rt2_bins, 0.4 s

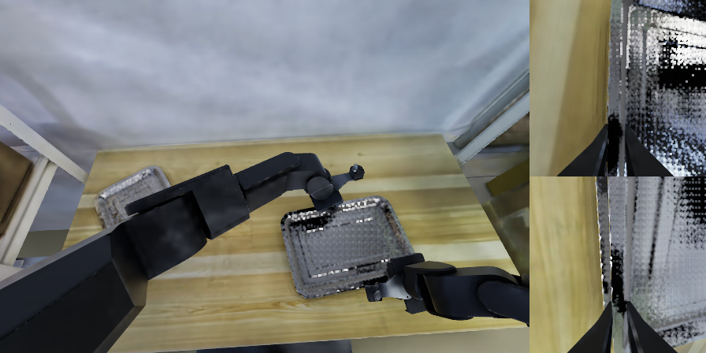R 289 -263 53, 25 6 -97, 95 18 25, 14. L 465 -154 51, -14 -47 -87, -95 -19 25, 16. Base. Camera 221 24 647, 50 1 -87, -1 -100 -1

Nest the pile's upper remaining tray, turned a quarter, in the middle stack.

0 127 127 124 128 128 128 255 127 127 124 128 128 128 255 128 128 128
